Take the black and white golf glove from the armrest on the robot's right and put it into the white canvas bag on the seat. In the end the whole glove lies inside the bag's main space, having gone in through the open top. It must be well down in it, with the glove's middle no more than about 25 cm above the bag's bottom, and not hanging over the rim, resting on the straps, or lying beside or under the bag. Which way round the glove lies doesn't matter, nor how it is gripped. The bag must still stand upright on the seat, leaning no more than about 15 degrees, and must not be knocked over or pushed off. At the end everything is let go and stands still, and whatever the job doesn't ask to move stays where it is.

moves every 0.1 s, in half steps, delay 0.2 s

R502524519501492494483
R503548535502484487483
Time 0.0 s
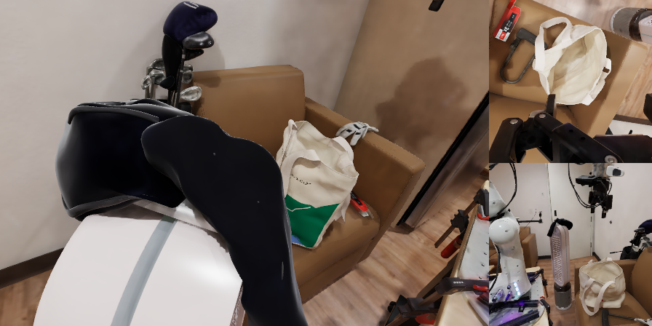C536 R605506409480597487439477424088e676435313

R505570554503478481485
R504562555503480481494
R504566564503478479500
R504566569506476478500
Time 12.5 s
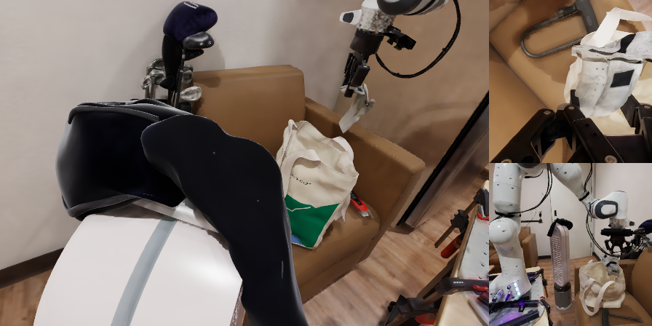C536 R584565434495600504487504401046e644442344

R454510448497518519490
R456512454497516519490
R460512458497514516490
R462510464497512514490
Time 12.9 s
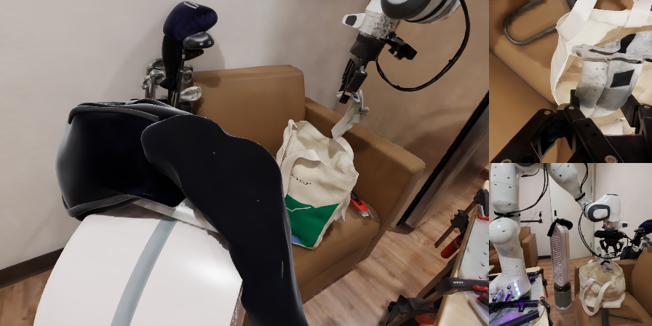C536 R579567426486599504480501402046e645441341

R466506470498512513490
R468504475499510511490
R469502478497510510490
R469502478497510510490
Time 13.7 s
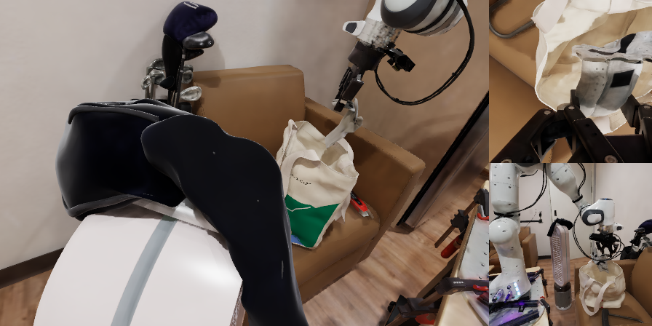C536 R575570419481598503476498403046e644440340

R479496492499506506490
R479494492499506506490
R479494492499506506490
R483496494499504506490
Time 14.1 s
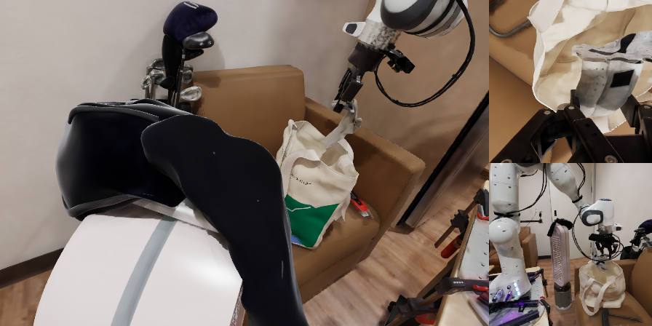C536 R574571419480598503475498403046e644440340

R491498496
hold
hold
R503500504
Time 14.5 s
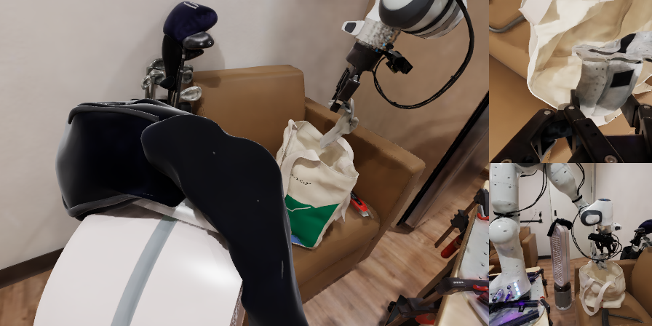C536 R571570417477597503473497404046e644440339

hold
hold
hold
hold
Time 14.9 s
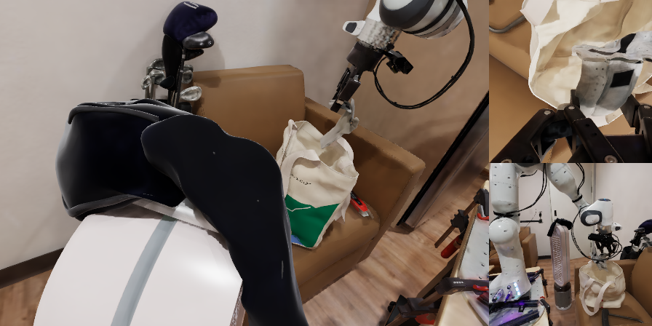C536 R572570418477597503473497404046e644440339

hold
R492528498500502500490
R486558497
R482582496
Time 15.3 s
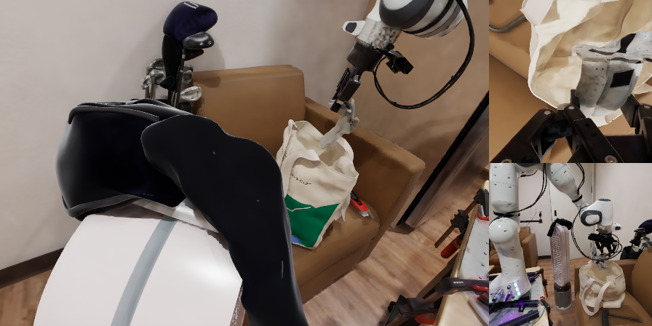C536 R572570418477597503473497404046e644441340

R476604495501504498490
R470614497
R468612498
R465612498501502498490
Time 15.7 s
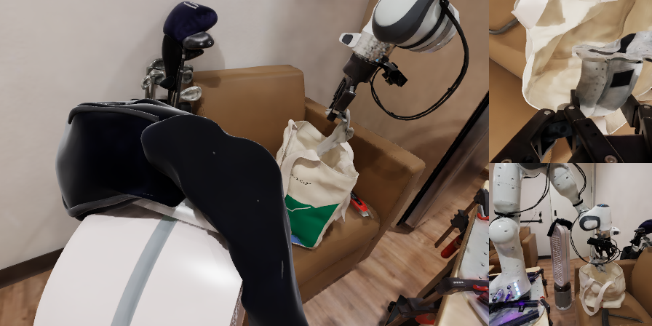C536 R571578416476597504472497404046e640443343

R462610501500504500490
R458606504
R454608502500504500490
R453610501
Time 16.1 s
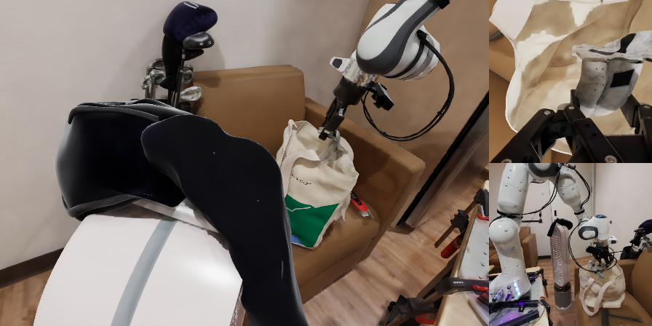C536 R568593414478597506470499405046e632449349

R453608501498506499490
R453612499498506499490
R452614499498508499490
R452612499498508499490
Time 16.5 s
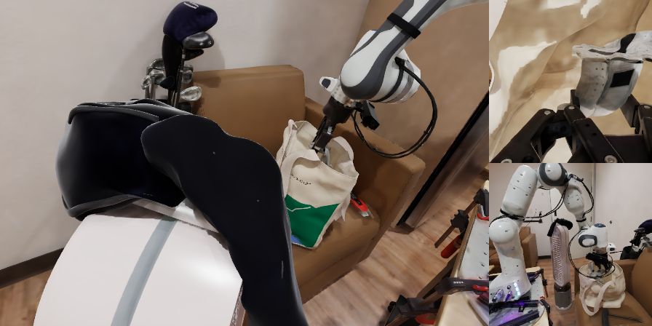C536 R564606413479597506469500405046e624457355

R454614498498510499490
R456614498500510500490
R461610498500510500490
R467588499499508502490
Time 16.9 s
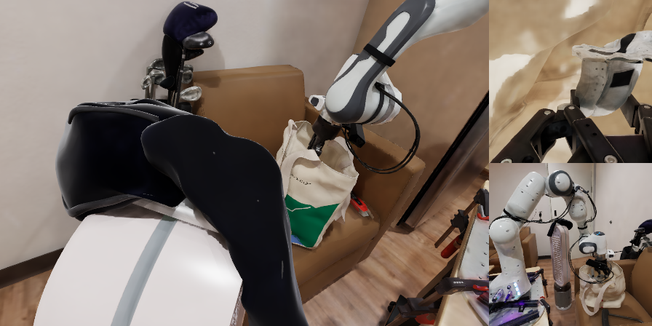C536 R560619412480598507468501405046e617467360

R470580501497508501490
R473568500497508501490
R475562501497508501490
R476558499499506502490
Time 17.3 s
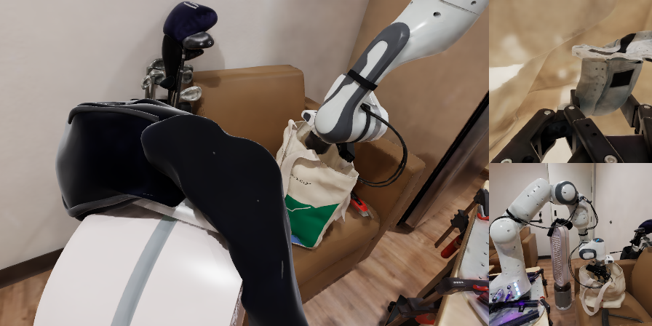C536 R558630412481598508467502406046e612476362

R479554498499506502490
R483548498499506502490
R484546497496506503490
R484542497496506503490
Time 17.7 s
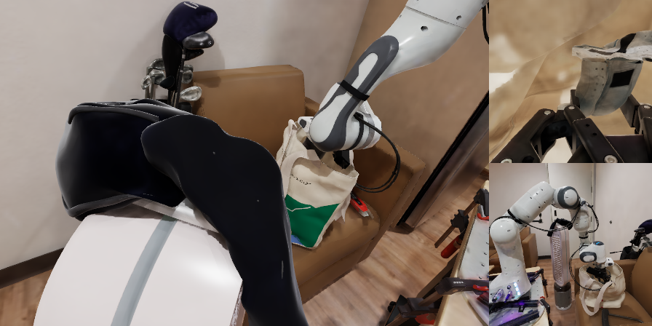C536 R557635412482598509467502406046e609481364

R482542496496506503490
R482538496496506503490
R485534495496506503490
R485528495496506503490
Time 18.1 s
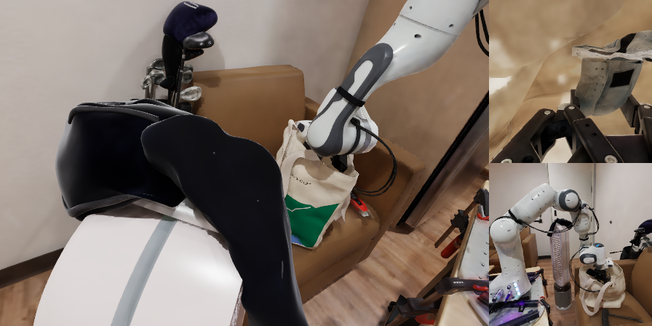C536 R556639412482598509467503406046e608484364

R487524494496506503490
R487522494496506503490
R487520494496506503490
R489518495496506503490
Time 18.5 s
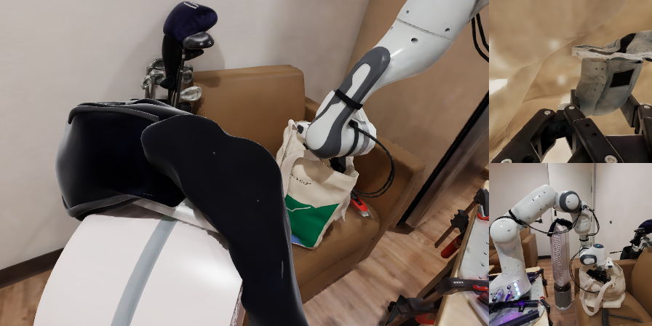C536 R556640412482598509466502406046e608485365

R494514499
R497508501
R501502503
R503498504
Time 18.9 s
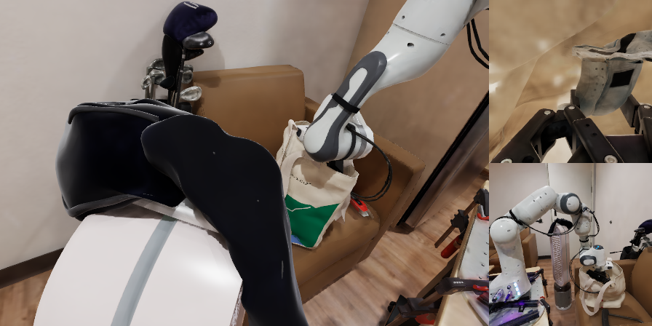C536 R554642411481598508464501407046e607487365

R502496501
R501496498
R502496496
R502496496
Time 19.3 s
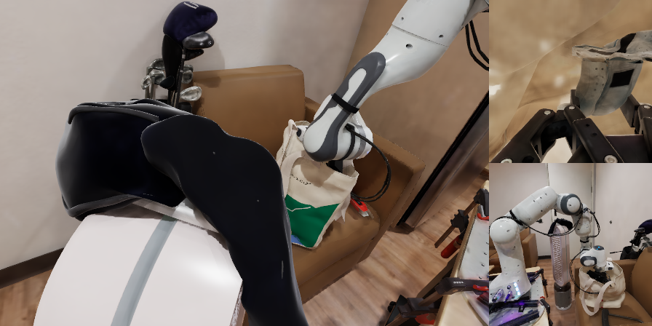C536 R554643412481598508463500407046e608488366

R501496498
R503496499
R503496499
R503496499
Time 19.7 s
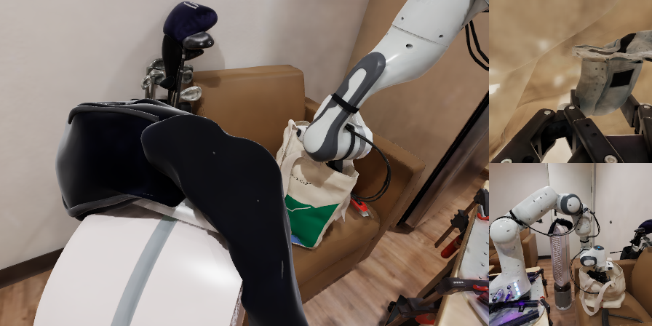C536 R554643412480598508463500407046e608488366

R503496499
R504496500501500498519
R504496500501500498519
R504496500501500498519
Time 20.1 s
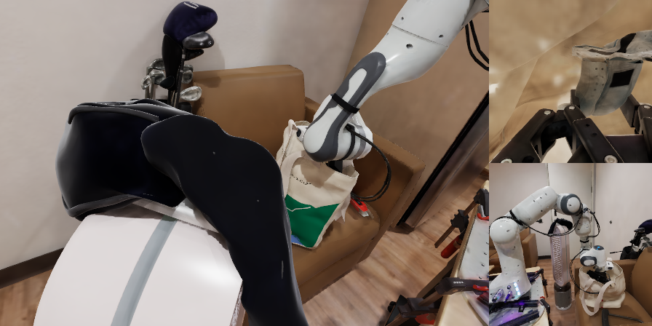C536 R554643412480598508464500407046e608488366

R504498500501500498513
R504498497501500498505
R504498497
hold
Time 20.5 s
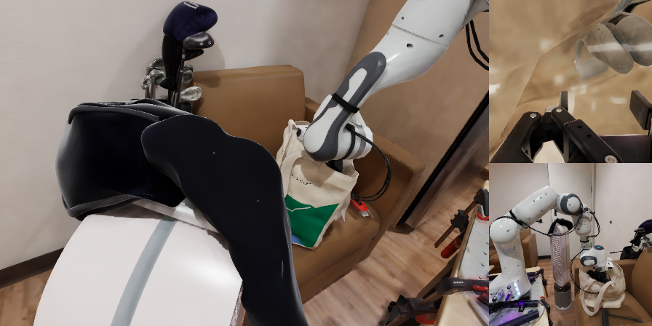C536 R554643412481598508464501407065e608488366

hold
hold
hold
hold
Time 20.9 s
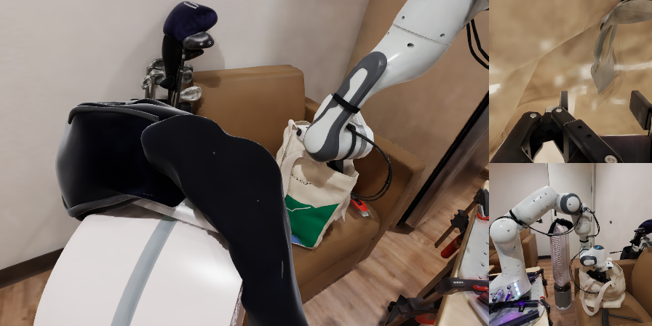C536 R554642412481598508464501407065e608487366

hold
R513454504499500502500
R525406508499498502500
R539364512496496503500
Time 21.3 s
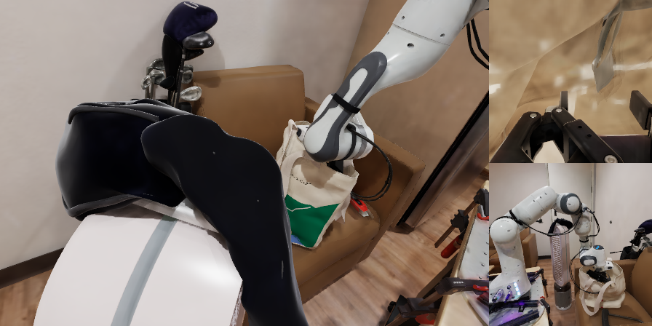C536 R554642412481598509464501407065e608486365

R550336511496494505500
R558326509494490504500
R564326505494488504500
R563328500494486504500
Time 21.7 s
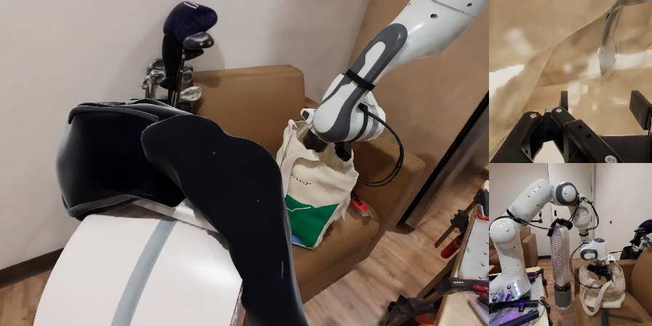C536 R558626415480597510463502407065e614474363

R561332499494486504500
R558334500495486502500
R555334501495486502500
R552332503497488501500
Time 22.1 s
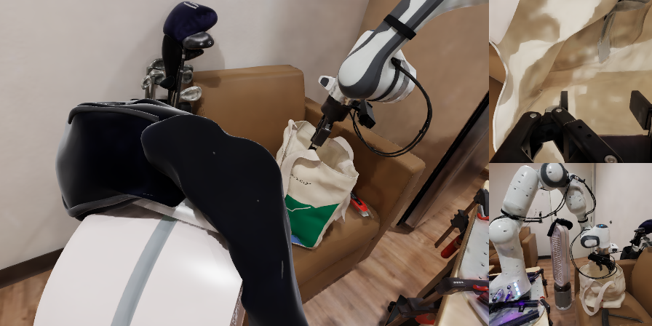C536 R565602418478597507466499406065e627456355

R549332504497488501500
R537380502498490499500
R523428498500494500500
R511472496
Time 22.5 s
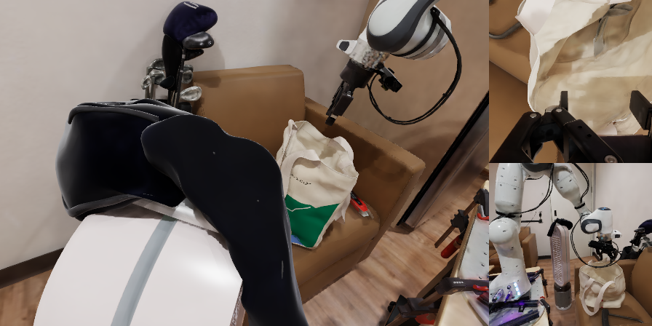C536 R572578419477597504470497405065e640444345

hold
R498504504
R494500508
R493498510
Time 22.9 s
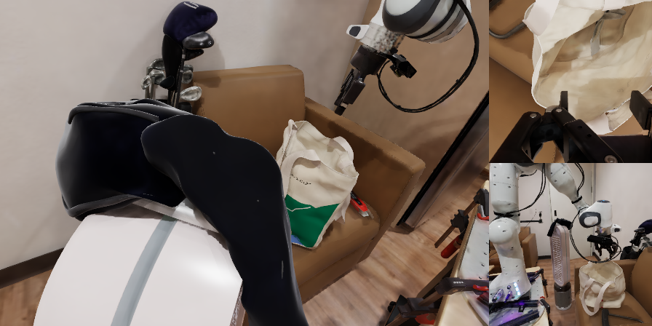C536 R575572418477597504471497404065e645440340

R493498510
R493498510
R494500508
R496502505
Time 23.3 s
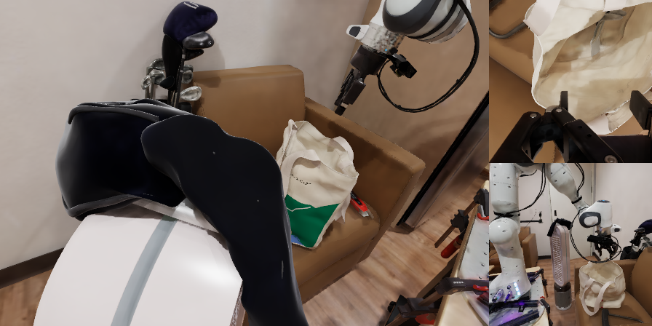C536 R575572418477597504472498404065e645440340

R496504503
R497504501
hold
hold
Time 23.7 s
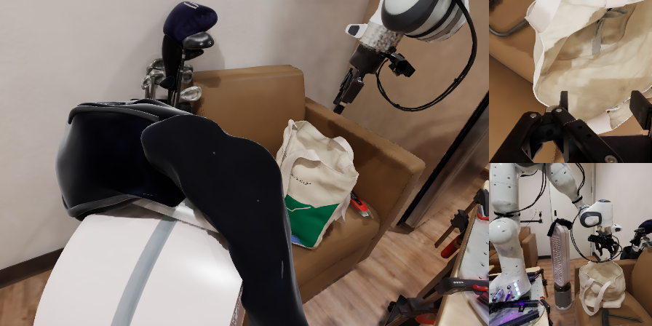C536 R574572419477597504472498404065e645440340

hold
hold
hold
hold
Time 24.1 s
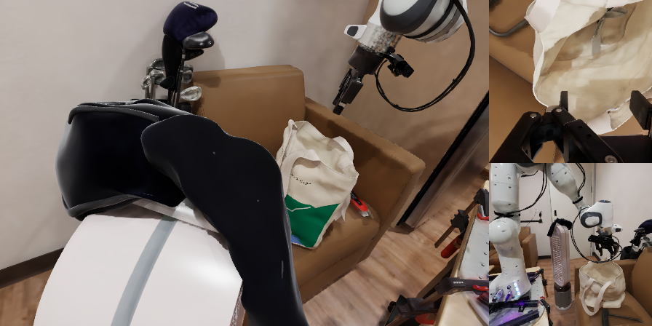C536 R574572419477597504472497404065e644441341

hold
hold
hold
hold
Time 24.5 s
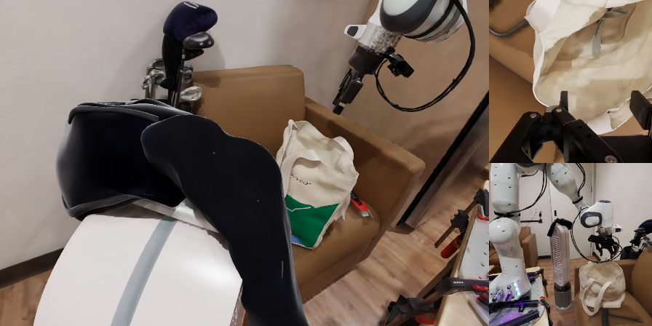C536 R574572419477597504472497404065e644441341

hold
hold
hold
hold
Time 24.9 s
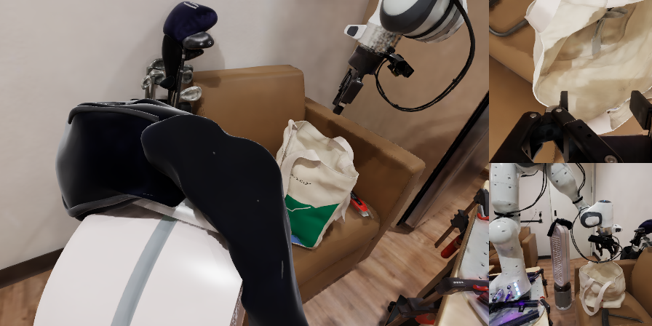C536 R574572419477597504472497404065e644441341

hold
hold
hold
hold
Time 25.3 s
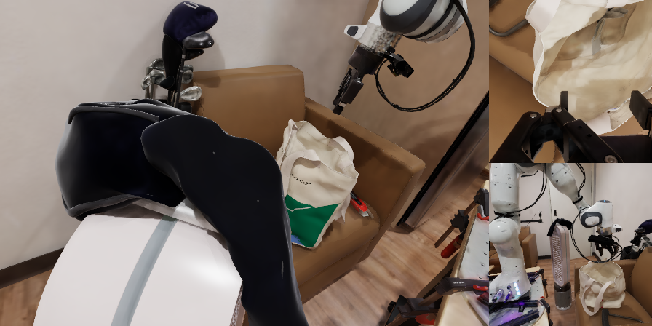C536 R574572419477597504472497404065e644441341

done
